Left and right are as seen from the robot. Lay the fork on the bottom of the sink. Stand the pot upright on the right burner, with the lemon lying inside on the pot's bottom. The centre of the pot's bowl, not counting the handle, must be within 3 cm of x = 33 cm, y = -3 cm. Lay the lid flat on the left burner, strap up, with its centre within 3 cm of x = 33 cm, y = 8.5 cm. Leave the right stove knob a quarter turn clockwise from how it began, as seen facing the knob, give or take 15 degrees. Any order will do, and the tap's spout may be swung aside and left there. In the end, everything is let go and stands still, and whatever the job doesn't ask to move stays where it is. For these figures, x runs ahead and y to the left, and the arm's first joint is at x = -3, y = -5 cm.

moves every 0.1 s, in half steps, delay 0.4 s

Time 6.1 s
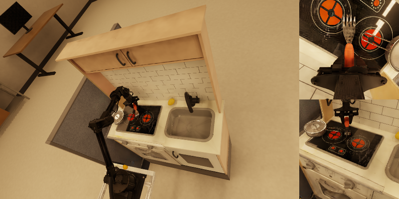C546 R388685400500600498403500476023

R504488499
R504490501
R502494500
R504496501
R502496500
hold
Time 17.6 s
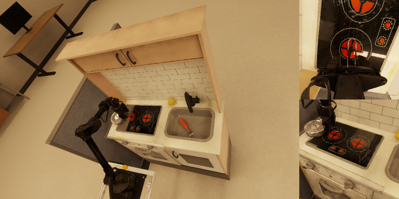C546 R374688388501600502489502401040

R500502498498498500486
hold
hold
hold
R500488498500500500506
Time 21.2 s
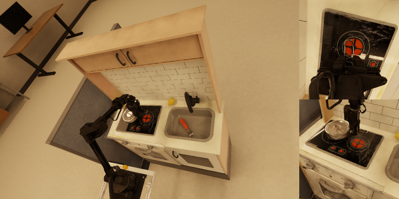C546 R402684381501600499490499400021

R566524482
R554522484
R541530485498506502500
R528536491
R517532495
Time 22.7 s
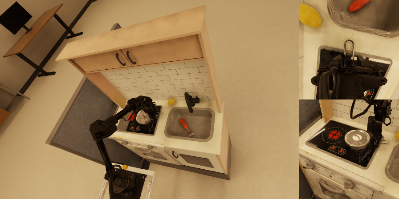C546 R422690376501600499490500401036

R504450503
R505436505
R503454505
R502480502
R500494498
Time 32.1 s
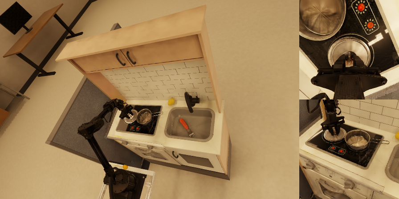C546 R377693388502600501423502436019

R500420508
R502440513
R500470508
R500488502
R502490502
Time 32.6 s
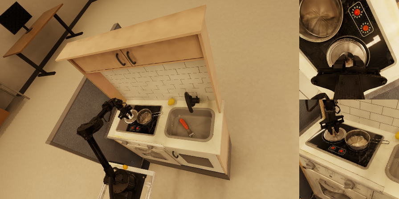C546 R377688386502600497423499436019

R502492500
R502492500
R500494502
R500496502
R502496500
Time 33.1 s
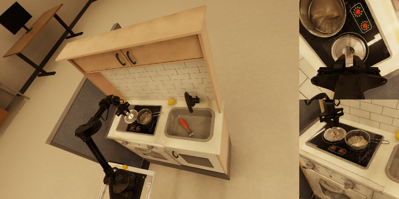C546 R377683387501600500423501436019

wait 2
R530498502502506502510
R556496504505514505510
R575498504507518505514
R587498504507520505510
R586498506509518506505
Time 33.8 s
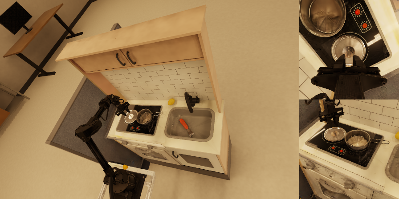C546 R377683387501600500423501436021

R562500504507512503500
R563500502506514503509
R570500505507516503509
R580502505509518506505
R562502504507512503500
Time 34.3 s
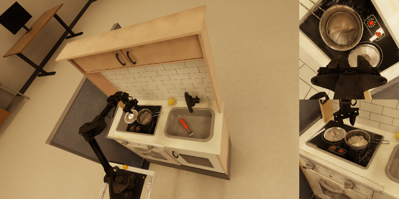C546 R392682388498600503415500447037

R563504502506514503510
R570504505507516503510
R572504506509518504505
R581506501509522504500
R581506503511524504500
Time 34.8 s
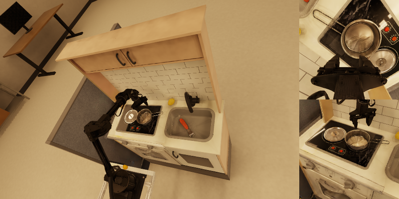C546 R406680389496600509410501457048

R555508500507516503500
R551506499508518501500
R557506503512522502500
R557504503514526503500
R557506499514528503500
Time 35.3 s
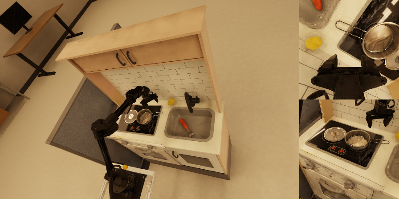C546 R422680390495598517404500471055

R549506499514528503500
R542506502514528501500
R538508501514528501500
R533510498512526500500
R529510497512526500500
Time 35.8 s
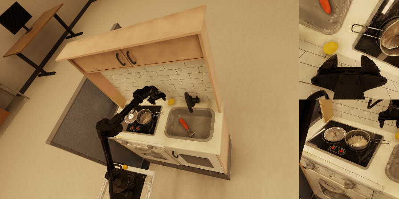C546 R433679391498596528401501488055

R525512495512528500500
R521510496512526500500
R519510495510524500500
R517508497506516499500
R517508497502506498500
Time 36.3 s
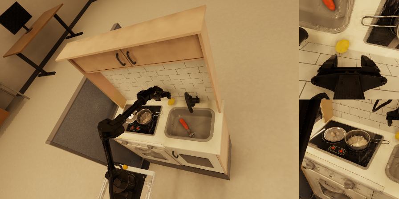C546 R441680393507591540401503511055

R517510497
R515514497
R513516496
R509522496
R509516496
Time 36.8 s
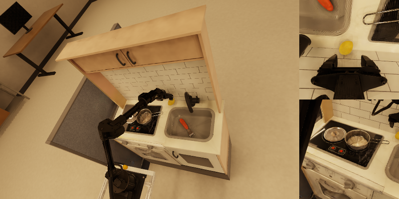C546 R443681393512589543403502523055

R507512497
R505508497
R505508497
R505506497
R506506499
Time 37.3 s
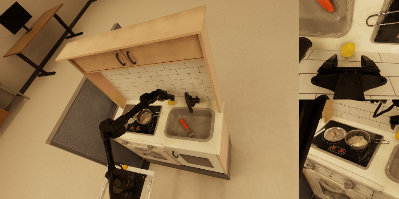C546 R445683393512589543403501525055

R504506499
R502504498
hold
hold
hold
R500520500
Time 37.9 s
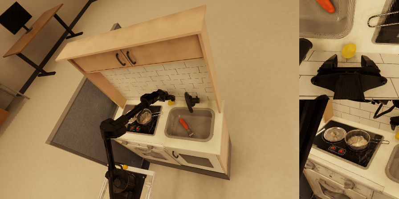C546 R445684393512589543403501526055

R500540502
R496546499
R494544497
R496532497
R496524497
R496512497500500502470
R496506497500500502470
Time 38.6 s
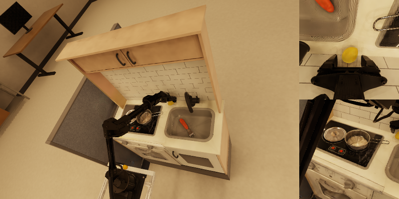C546 R446689394514588545403502526055

R498502498500500500482
R498502498498500500490
R498502498498500500491
R498502498498500500491
R499476496
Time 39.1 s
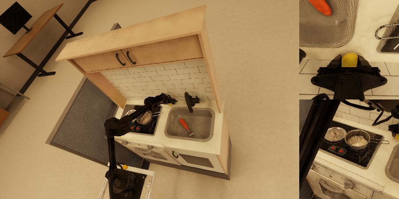C546 R445693393513588545403501526035

R499448496
R501426496
R502404498
R504434501
R506466503
R504490499
R502496498
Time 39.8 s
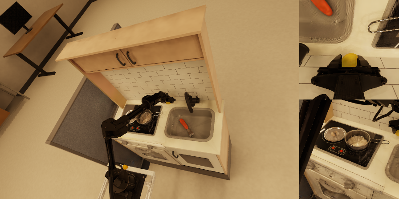C546 R444686392511590543403499525034

hold
hold
hold
hold
R477500492
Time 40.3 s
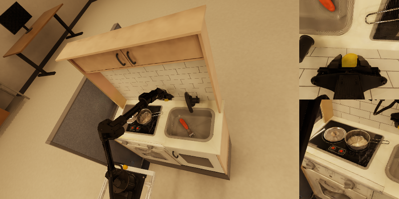C546 R445680392512589544403500525034

R450502484500502500490
R432498481502502500490
R424498484502502498490
R417498486
R442498495
R444498494500498498490
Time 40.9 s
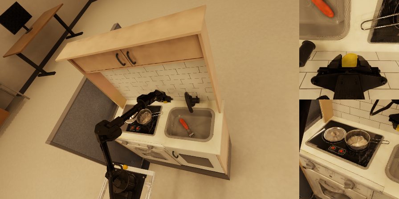C546 R442680389513589543404500529034

R434500485
R420502481500498500490
R442498493
R445500492
R434504485
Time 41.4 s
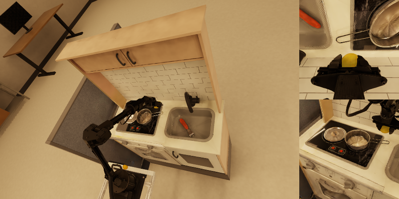C546 R427680385515589543405500533034

R418504480
R441500491502494498490
R454522495502494498490
R457548492
R463540491
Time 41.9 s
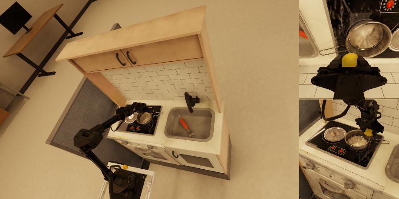C546 R413681380515589542406500534034

R476536496
R488534500
R491534496
R491528496
R492516499500498500514
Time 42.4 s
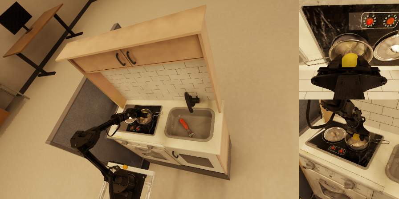C546 R404686379516588544406501533034

R492510499500498500511
R492506499500498502507
R492506499
R494506499
R494506499
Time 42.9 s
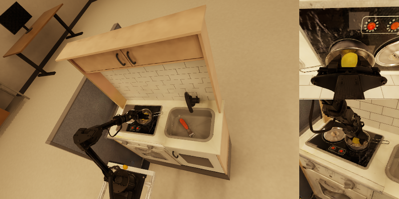C546 R404691379516588545406501533040

R496484501
R495462503
R499442506
R500424510
R500448512
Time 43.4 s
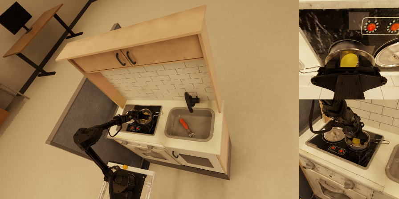C546 R404691379516588544405501532044

R500474508
R498492502
R498496502
R498496502
R498496502
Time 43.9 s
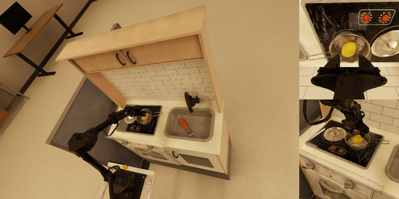C546 R404682379516589543405501532044

R500496502
hold
hold
hold
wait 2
R493498472502500498500
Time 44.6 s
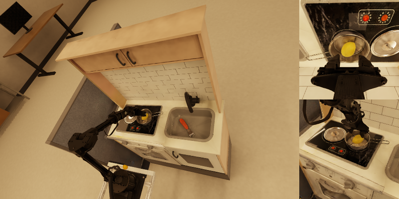C546 R403682379515589543405501532044

R490496445
R487496430505500497506
R487496428507498495506
R487496426507498495500
R493496452
R493496452
R491496439505500497500
R487496426507500495500
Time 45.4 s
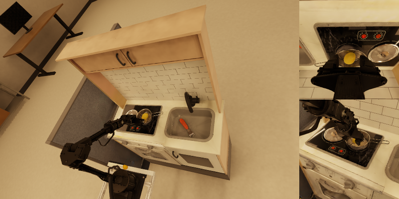C546 R400680366516587546405501532049

R492496454507500497500
R492502454507500497507
R491510441507500497507
R489514439
R493528452507502497500
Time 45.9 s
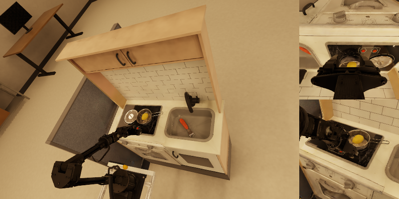C546 R397680351518586549405502531049

R494544458507502495500
R492552466502500498500
R498538479495504493500
R504544480490508490500
R501548484486504479500
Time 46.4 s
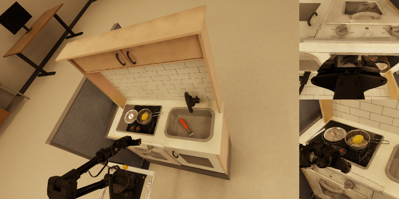C546 R394683340518582555405501530055

R497556481475500471500
R494548487475496473500
R494542491478494476500
R497536493482496476500
R498532498484496479500
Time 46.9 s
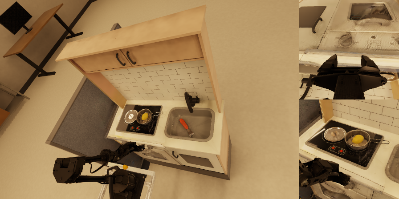C546 R396692337531580552407513536055

R500526498485496481500
R502522498489498484500
R502518498491498484500
R502516498492498486500
R502516500492498488500
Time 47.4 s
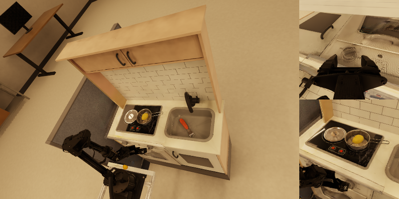C546 R396701334546580539412536531055

R502514498492500486500
R502514498492500486500
R502514498492498488500
R504514499494498489500
R504514499494500487500
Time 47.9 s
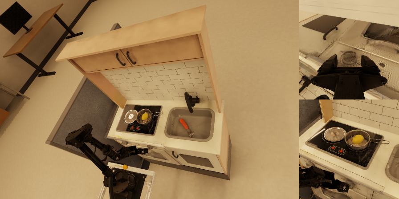C546 R396705334555576534417547529055

R502510498496500491500
R502504500
hold
hold
R511508504501496496500
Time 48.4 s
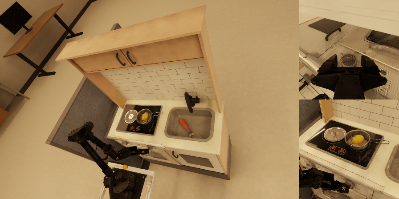C546 R397708334562573530421556527055

R519512510503496494500
R519516510503496496500
R515510505
R514508503502502500500
R513508507504498501500
R515510505
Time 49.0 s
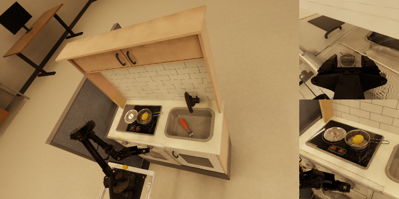C546 R398710336563571532422558523055

R514508503502502498500
R514508503
R511510504502500498500
R510506502504500501473
R506504499502500500472
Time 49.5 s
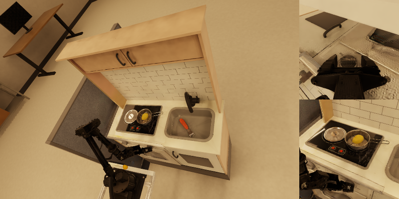C546 R401712337563570534422558523055

R504502499500502500484
R502502498500500500489
R502502498500502500489
R502502498500502500489
R502502498502500511490
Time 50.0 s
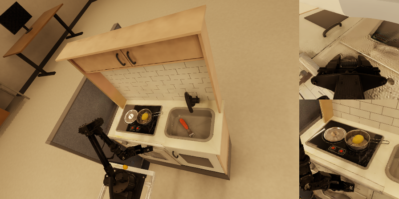C546 R402713338563569536422558524040

R500502500506500520490
R502500500509502528490
R502500500510502534490
R502502498511504539490
R502502498511504539490
R504500499511504537490
R504500499511506537490
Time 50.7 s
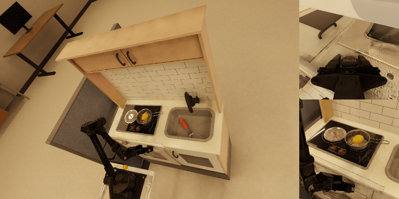C546 R402713338553575541415546526040

R504500499511506539490
R504500499511504539490
R504500499511506539490
R502500498511506539490
R502500500511506539490
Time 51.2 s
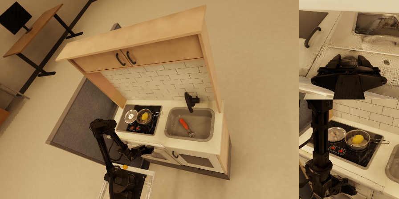C546 R401713338526583549405512529040

R502500500511506539490
R500500498511504539490
R500502498511504539490
R500502500511504539490
R498500500511504539490
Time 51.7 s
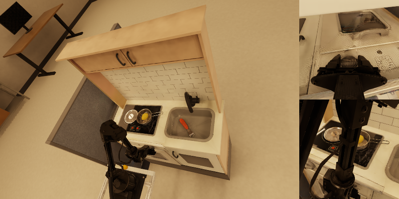C546 R401712338498582558407477529040

R498500500511504541490
R498500502513504541490
R498500500511504541490
R498500502511504541490
R498500502510504534490
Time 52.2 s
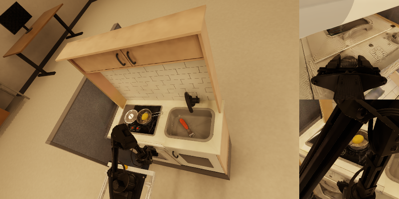C546 R400712339472570565420445525040

R498500502507504530490
R496500501503502517490
R498500502500502508490
R496500501
hold
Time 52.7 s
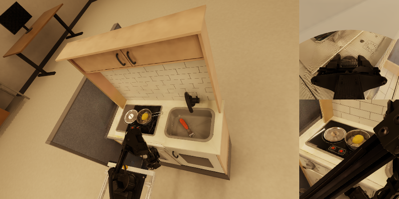C546 R400711339454552572441422518040

R496500501
R496500501
hold
hold
R496500499499500504516
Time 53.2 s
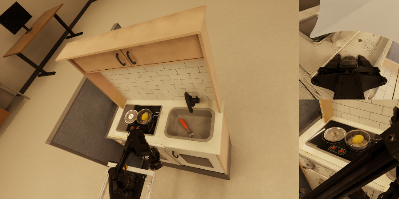C546 R400711339452549573444419517040

R496500499499500504516
R498500502500500500511
hold
hold
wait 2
R495500483492492490500
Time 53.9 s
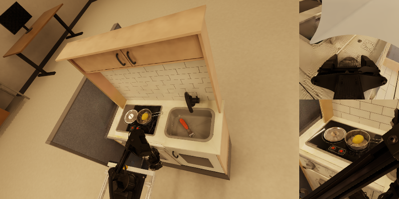C546 R399712339451548573446418518054

R488500467481484482500
R483492470481486472500
R480480478486492467500
R477476492489498463500
R480476500491502460500
R475474503493498460500
R473474503493496460500
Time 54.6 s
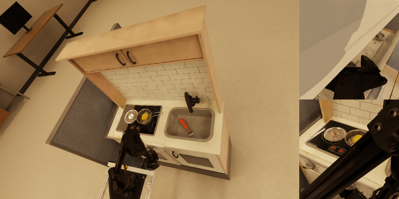C546 R397711334453561564435427522054

R473474503493498460500
R469474502493496460500
R467474504493494460500
R464472505493492460500
R469482504496488477500
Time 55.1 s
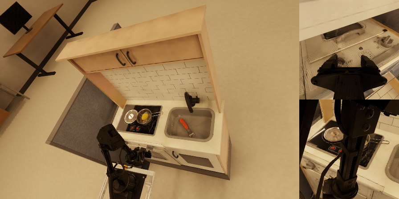C546 R393706335481577561416455530054

R477490502499486494500
R491500494498494500500
R499500496
R499502496
R499502494
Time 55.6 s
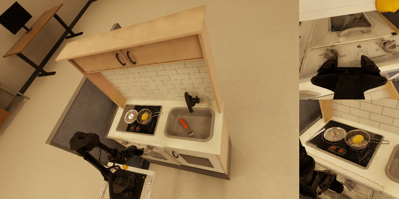C546 R388701337503582557407481532054

R499500496
hold
hold
hold
hold
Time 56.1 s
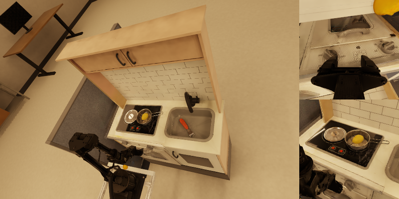C546 R388701336503582557407482532054

hold
hold
hold
hold
hold
